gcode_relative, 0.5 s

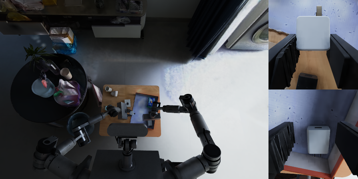R 324 -175 65, 2 2 -100, 8 -100 -2, 52. L 377 7 62, 5 -52 -86, -99 -12 1, 35. Camera 63 -20 1529, 35 -1 -94, 2 -100 1

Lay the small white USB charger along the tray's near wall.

T1 G91 G1 X0.0 Y0.0 Z0.0 A0.0 B0.0 C0.0 S50.0
T2 G91 G1 X-56.6 Y-22.1 Z-14.0 A-1.4 B-0.4 C-12.8 S0.0
